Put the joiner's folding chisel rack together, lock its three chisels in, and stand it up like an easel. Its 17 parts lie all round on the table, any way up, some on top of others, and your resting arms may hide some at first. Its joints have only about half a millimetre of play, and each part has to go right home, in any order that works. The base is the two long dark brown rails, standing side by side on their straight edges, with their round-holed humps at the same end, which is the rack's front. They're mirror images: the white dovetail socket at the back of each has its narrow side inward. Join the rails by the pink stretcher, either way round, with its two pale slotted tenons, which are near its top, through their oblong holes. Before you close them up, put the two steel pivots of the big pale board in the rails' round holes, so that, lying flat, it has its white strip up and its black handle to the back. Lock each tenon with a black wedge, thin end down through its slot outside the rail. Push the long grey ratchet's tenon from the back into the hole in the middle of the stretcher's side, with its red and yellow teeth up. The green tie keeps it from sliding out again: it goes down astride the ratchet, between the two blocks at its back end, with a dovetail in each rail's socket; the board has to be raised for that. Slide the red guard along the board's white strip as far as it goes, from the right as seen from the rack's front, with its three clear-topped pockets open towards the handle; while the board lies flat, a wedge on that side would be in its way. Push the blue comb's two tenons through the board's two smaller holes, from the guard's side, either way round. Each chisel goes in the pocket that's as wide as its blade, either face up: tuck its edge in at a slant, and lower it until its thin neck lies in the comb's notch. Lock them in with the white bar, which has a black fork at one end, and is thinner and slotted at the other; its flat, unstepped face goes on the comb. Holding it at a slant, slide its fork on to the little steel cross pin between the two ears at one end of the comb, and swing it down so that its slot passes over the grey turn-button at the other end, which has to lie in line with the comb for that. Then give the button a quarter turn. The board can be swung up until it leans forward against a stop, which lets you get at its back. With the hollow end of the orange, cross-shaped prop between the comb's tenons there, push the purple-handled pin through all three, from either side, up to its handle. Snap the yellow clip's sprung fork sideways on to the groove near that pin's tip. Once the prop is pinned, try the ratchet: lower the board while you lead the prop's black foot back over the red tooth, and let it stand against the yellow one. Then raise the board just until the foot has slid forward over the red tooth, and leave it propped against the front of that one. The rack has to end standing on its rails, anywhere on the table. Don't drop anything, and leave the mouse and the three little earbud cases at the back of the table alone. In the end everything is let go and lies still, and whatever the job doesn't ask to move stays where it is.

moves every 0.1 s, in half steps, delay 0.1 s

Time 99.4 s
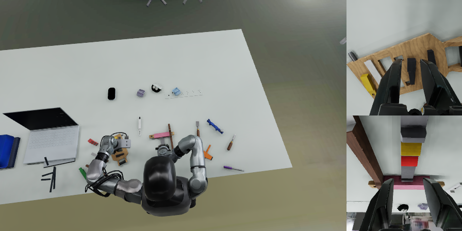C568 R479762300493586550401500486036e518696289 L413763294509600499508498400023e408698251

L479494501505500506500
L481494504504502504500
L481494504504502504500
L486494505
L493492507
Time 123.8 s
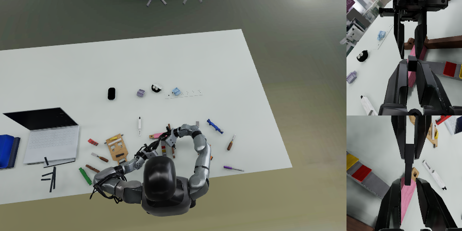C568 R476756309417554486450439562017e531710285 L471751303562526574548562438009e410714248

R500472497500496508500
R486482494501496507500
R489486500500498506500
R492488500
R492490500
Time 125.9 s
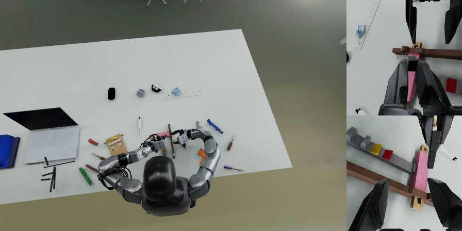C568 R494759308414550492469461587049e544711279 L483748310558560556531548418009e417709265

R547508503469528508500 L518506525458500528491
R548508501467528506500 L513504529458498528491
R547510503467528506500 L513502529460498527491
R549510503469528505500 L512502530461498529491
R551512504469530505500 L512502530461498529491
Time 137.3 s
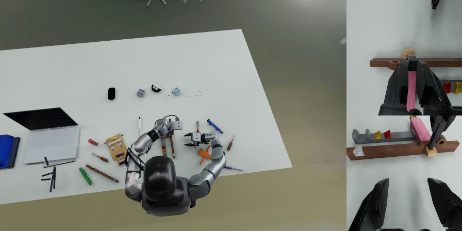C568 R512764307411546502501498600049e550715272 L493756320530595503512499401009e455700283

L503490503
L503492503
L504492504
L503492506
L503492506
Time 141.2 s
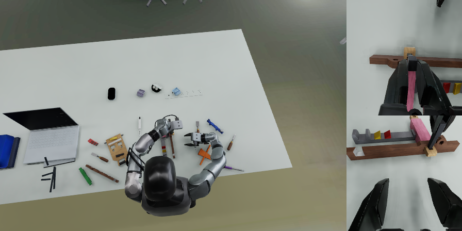C568 R512764307411546502501498600049e550715272 L493757320528596503517499402009e456700283

L500510500
L499508499
L499508499
L499508499
L497508500
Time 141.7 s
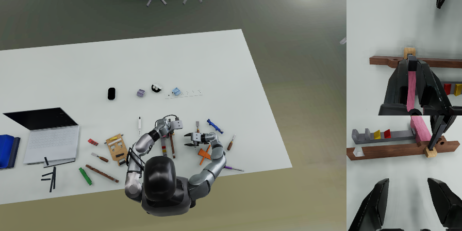C568 R512764307411546502501498600049e550715272 L493757320528596503517498401009e456700283

L499508499
L499508499
L497508497
L497508497
L497508497
L497508500
L497508500
L496508498
L497508497
L497504497
L497502500
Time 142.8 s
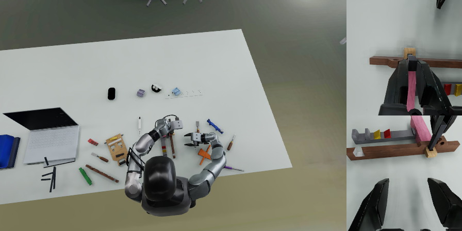C568 R512764307411546502501498600049e550715272 L493757320528596503517498401009e456700283

L497498500
L497496500
hold
L499498501
hold
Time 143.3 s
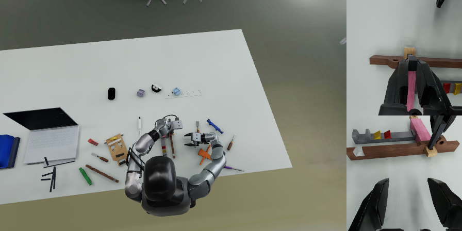C568 R512764307411546502501498600049e550715272 L493757320528596503517498402009e456700283

hold
L499500501
L499502501
L500502503
L500504503
L499506501
L499506501
L499508499
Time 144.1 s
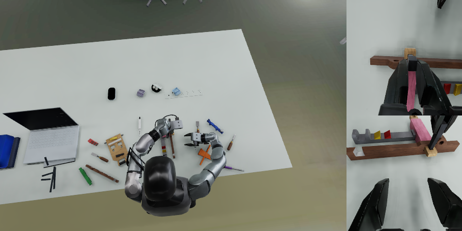C568 R512764307411546502501498600049e550715272 L493757320528596503517498402009e457700283

L497508500
L499506499
L499504499
L499504499
hold
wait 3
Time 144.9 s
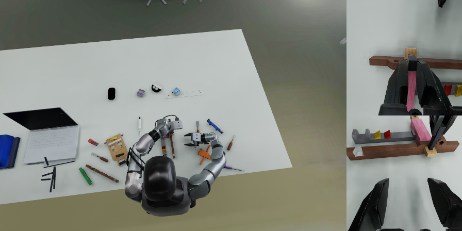C568 R512764307411546502501498600049e550715272 L493758320528596504518498402009e457701283

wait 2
L499504501
L499508501500502500491
L501512501
L501512501501504499491
L500512500
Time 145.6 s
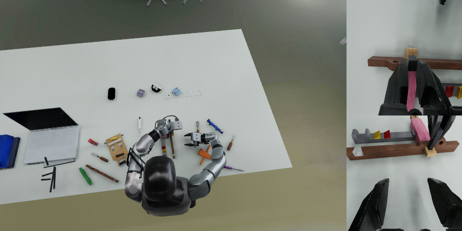C568 R512764307411546502501498600049e550715272 L493760320528596503517498401009e457702283

L500510500
L499510499
L497510497499502501491
L499510496
L496512496
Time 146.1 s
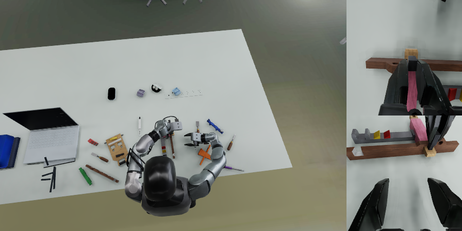C568 R512764307411546502501498600049e550715272 L493762320529596503515498401009e456703283

L497512494
L497510494
L497510494
L497510494
L497510494
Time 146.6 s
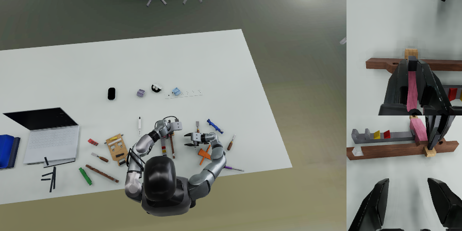C568 R512764307411546502501498600049e550715272 L493762320529596503515499401009e456703283

L497510494
L497512494
L497510494
L497510494
L497512494
L497510494
L496510496
L497510494
L499506499
L500500500500500500491
L500502500500500500514
L500502497500502500514
L500502500500500500510
hold
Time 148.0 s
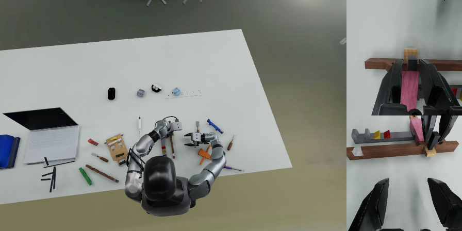C568 R512764307411546502501498600049e550715272 L492762320529596503515498401021e456703283

hold
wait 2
L497474500
L494450500
L482442492496498490500
L475452482491496481500
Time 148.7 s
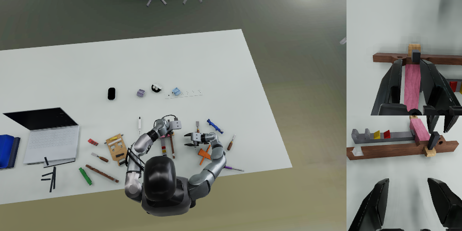C568 R512764307411546502501498600049e550715272 L490756321529596504515500401021e451701283

L457476475487492468500
L456494468484494460500
L443502471489490459500
L453496470494492462500
L457492475497492467500
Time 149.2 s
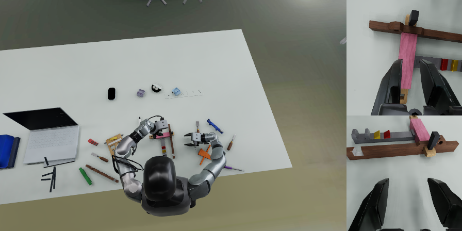C568 R512764307411546502501498600049e550715272 L474756316549587500525486404021e432702278

L457490477501492472500
L448494477504492475500
L438494475504490477500
L468490483503496480500
L469490485505496485500
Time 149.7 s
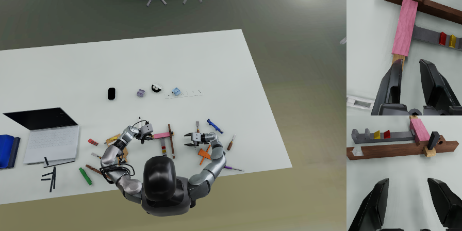C568 R512764307411546502501498600049e550715272 L459757311560580505531482407021e418704267

L455494482506494489500
L436496475507490490500
L464492482507496490500
L459492483507496493500
L453494479507498496500
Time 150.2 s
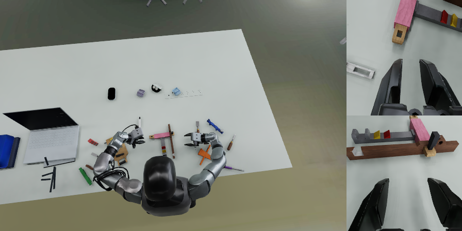C568 R512764307411546502501498600049e550715272 L448758306563577510534484408021e411703259

L434498471507494499500
L457496480507498499500
L453498479508498503500
L444502473507500507500
L429504465507500510500
